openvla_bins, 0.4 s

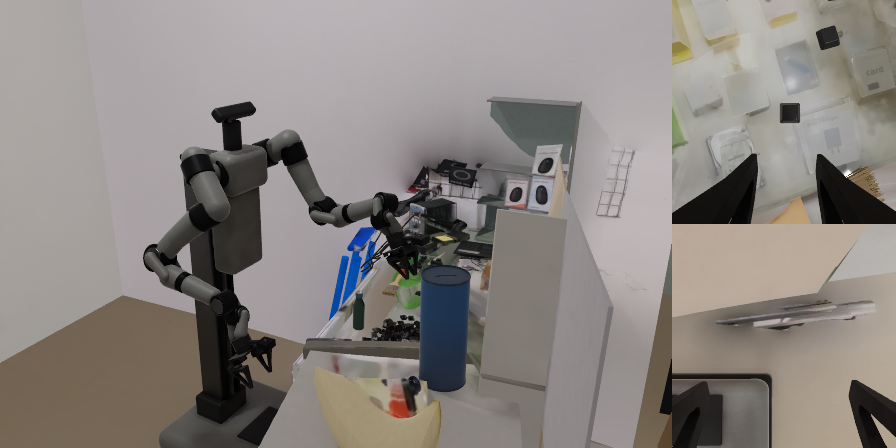R -227 452 1752, 44 90 7, -50 31 -81, 89. L 228 153 1817, 36 93 -2, -68 25 -69, 36. Base. Camera 825, 0 -94 -34

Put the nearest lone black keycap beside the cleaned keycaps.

128 128 128 128 128 128 255 132 138 125 129 127 126 105 128 128 128
